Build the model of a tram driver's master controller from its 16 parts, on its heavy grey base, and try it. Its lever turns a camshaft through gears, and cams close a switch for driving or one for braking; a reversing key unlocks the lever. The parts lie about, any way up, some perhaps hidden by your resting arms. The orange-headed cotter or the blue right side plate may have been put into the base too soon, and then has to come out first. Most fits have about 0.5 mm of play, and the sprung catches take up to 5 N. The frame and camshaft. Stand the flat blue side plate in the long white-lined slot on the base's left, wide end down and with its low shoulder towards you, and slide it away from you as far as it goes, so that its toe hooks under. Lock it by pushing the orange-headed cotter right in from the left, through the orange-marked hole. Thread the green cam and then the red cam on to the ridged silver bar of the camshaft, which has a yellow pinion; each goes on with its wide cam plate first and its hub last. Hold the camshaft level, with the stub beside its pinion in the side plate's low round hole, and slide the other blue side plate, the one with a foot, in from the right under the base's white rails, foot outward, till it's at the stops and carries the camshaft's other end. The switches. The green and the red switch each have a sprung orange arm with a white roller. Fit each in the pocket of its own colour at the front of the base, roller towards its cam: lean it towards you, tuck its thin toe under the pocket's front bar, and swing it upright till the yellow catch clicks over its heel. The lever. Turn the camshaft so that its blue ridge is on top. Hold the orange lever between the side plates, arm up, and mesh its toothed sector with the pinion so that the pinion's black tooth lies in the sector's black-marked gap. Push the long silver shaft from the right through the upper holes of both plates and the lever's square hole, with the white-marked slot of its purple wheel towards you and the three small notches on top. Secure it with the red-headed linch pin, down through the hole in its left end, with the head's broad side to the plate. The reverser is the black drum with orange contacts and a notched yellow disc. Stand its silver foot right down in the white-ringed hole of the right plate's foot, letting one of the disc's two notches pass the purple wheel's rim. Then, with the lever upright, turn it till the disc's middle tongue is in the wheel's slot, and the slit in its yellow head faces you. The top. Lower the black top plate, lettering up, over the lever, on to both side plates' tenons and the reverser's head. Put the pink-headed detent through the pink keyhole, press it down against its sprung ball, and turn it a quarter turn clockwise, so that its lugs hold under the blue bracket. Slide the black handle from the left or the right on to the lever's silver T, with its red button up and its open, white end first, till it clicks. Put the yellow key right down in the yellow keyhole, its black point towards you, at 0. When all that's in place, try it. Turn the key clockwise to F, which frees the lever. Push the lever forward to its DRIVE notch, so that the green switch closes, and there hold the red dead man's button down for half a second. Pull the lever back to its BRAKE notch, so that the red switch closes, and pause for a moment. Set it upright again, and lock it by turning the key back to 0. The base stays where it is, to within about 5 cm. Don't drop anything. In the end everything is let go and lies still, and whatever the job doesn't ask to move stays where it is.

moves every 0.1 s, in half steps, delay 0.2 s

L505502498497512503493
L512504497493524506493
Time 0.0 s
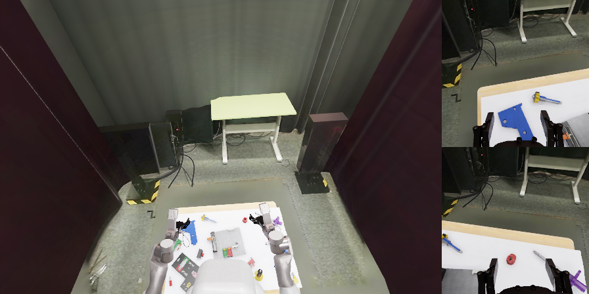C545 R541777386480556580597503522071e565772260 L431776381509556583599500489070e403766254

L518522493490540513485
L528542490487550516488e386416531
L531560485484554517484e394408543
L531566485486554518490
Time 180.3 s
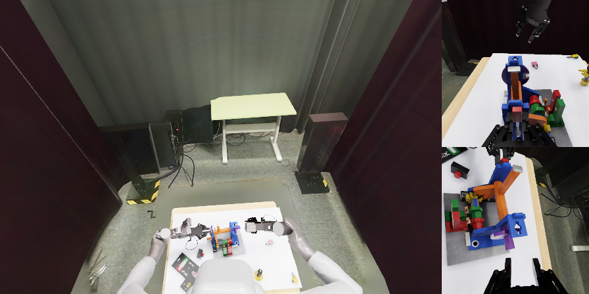C545 R525795377437569537505457590031e611738286 L471805374595526517518500402013e393752290

L503510499499500497490
L503514499
L502516501
L502516501499500497490
L504514500
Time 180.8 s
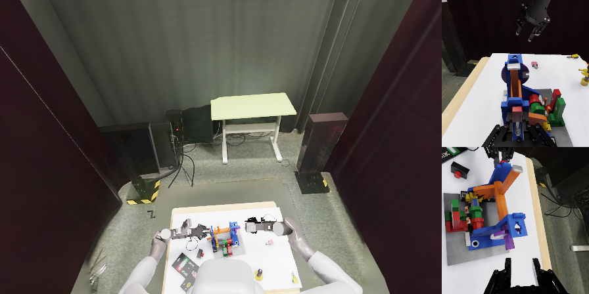C545 R525795377437569537505457590031e611738286 L471807374595525517518499402013e395753291

L502508501
hold
hold
hold
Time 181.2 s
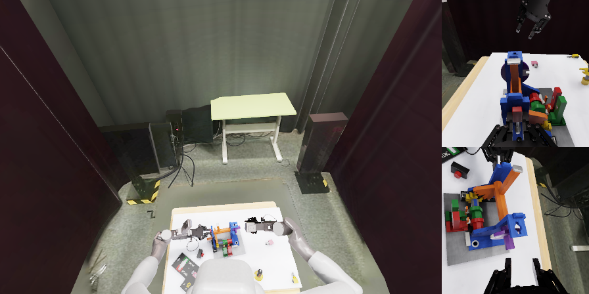C545 R525795377437569537505457590031e611738286 L471809374596524517518499402013e397754291

hold
L502506501
L500512500
L501512498
L500512500
L500514500
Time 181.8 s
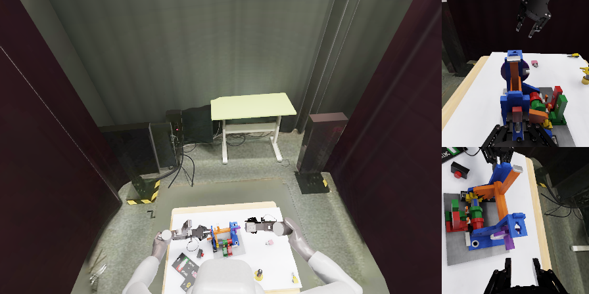C545 R525795377437569537505457590031e611738286 L471811374596524517518499402013e397755292

L500512500
L500506500
hold
hold
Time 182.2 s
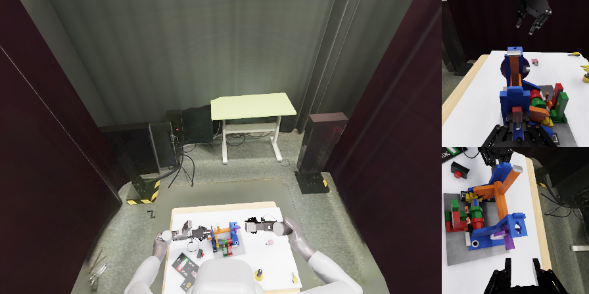C545 R525795377437569537505457590031e611738286 L471813374596524517518499402013e399755293

hold
L501500498500500500514
L500500500500500500507
hold
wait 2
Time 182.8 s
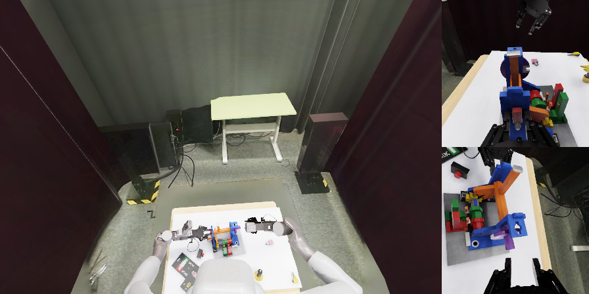C545 R525795377437569537505457590031e611738286 L472813374596524517518499402020e399755293

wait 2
L488496497
L476492496
L457490494
L449488493
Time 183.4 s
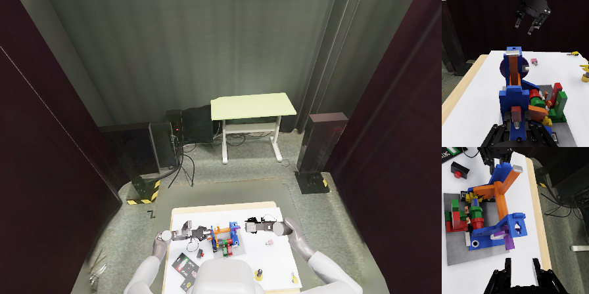C545 R525795377437569537505457590031e611738286 L470812373596524516517499401020e398755292

L453490488
L461492485500502500500
L494492463500508500505e471484485
L522490449500510500505e466484479
